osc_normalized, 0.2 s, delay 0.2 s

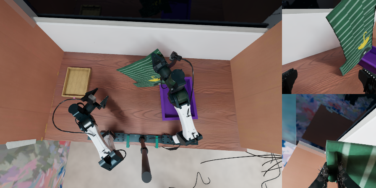R 436 -29 564, 84 54 2, 27 -38 -89, 11. L 283 283 341, 83 -55 -9, -55 -84 2, 81. Camera 73 19 1164, 26 1 -97, 4 -100 0

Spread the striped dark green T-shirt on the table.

[0.000, 0.000, 0.000, 0.000, 0.000, 0.000, 1.00, 0.107, -0.070, 0.086, 0.209, 0.036, -0.068, -0.66]
